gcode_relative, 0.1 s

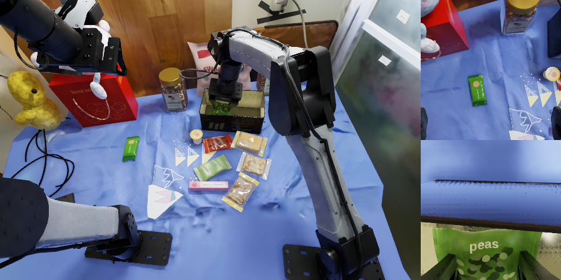R 443 37 47, 8 17 -98, -2 -99 -17, 46. L 275 278 301, 50 1 -86, 0 -100 -1, 98. Camera -76 -2 542, 60 10 -79, 10 -99 -5

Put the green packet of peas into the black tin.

T1 G91 G1 X0.2 Y-0.2 Z0.5 A0.0 B-0.2 C0.0 S0.2
